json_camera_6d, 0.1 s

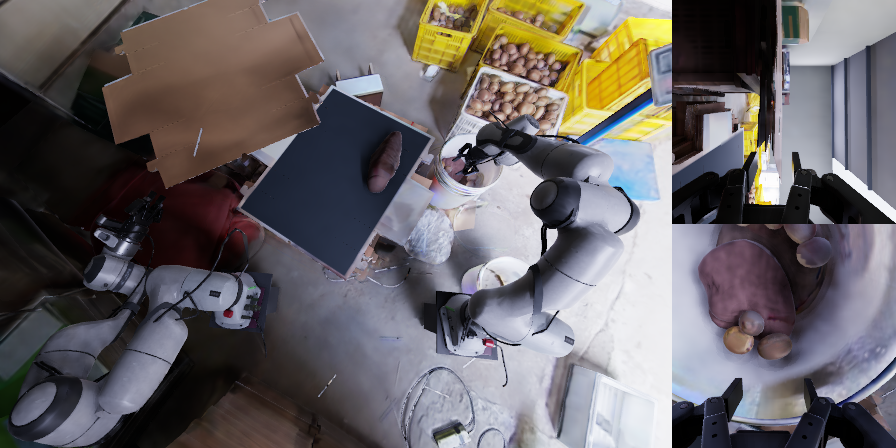R 569 -269 1206, -33 26 91, 11 97 -24, 66. L -651 -100 928, 44 -87 20, -4 -24 -97, 40. Camera 1466, -4 -27 -96
{"right": {"position": [0.569, -0.269, 1.206], "rotation": [0.936, -0.021, 0.352, 0.111, 0.966, -0.235], "gripper": 0.066}, "left": {"position": [-0.651, -0.100, 0.928], "rotation": [-0.896, -0.422, 0.139, -0.039, -0.238, -0.970], "gripper": 0.040}}

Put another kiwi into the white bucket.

{"right": {"position": [0.584, -0.275, 1.214], "rotation": [0.941, -0.021, 0.337, 0.106, 0.966, -0.235], "gripper": 0.066}, "left": {"position": [-0.650, -0.100, 0.928], "rotation": [-0.896, -0.423, 0.139, -0.037, -0.239, -0.970], "gripper": 0.040}}
